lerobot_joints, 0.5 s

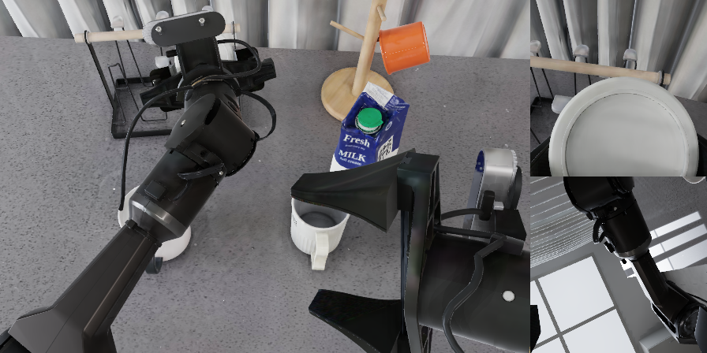R joints 20 74 -86 54 60 56, 251 -46 370, 37 87 -33, -44 -15 -89, 99. L joints -33 133 -140 47 57 -60, 577 79 216, 87 17 -46, 24 -96 11, 78. Camera 112 -10 683, 53 1 -85, 3 -100 0
{"right_j1.pos": 20.0, "right_j2.pos": 74.1, "right_j3.pos": -85.6, "right_j4.pos": 53.8, "right_j5.pos": 60.2, "right_j6.pos": 56.3, "right_grip.pos": 100, "left_j1.pos": -33.4, "left_j2.pos": 133.2, "left_j3.pos": -139.9, "left_j4.pos": 46.7, "left_j5.pos": 57.5, "left_j6.pos": -60.3, "left_grip.pos": 78}

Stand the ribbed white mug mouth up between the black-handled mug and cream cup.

{"right_j1.pos": 20.0, "right_j2.pos": 74.1, "right_j3.pos": -85.6, "right_j4.pos": 53.8, "right_j5.pos": 60.2, "right_j6.pos": 56.3, "right_grip.pos": 100, "left_j1.pos": -30.6, "left_j2.pos": 101.5, "left_j3.pos": -106.5, "left_j4.pos": 14.5, "left_j5.pos": 48.3, "left_j6.pos": -67.6, "left_grip.pos": 37}
